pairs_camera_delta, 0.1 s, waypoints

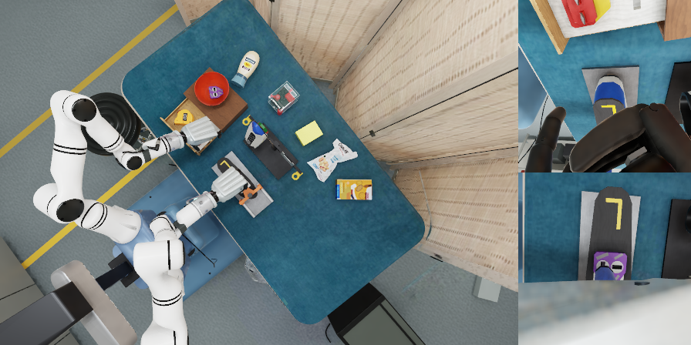R -96 36 1048, -8 -11 99, 71 -70 -2, 21, tips -30 84 133, -35 120 133, -30 80 72, -46 83 66, -64 89 60. L -196 -114 1085, 22 49 85, 84 -54 9, 83, tips 36 53 139, 38 150 135, 32 81 71, 49 85 65, 65 90 57. Camera 1235, -1 -4 -100

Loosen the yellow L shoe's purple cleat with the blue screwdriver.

R: position x=+1 y=+0 z=+1 rotation rx=-0.2 ry=-0.2 rz=-12.4 grip=-21 thumb thumb_x=+0 thumb_y=-1 thumb_z=+0 index index_x=+0 index_y=+0 index_z=+0 middle middle_x=+0 middle_y=+0 middle_z=+0 | L: position x=+0 y=+0 z=+0 rotation rx=+0.3 ry=-0.2 rz=-0.4 grip=+4 thumb thumb_x=+0 thumb_y=+1 thumb_z=+0 index index_x=+0 index_y=+0 index_z=+0 middle middle_x=+0 middle_y=+0 middle_z=+0 ring ring_x=+0 ring_y=+0 ring_z=+0
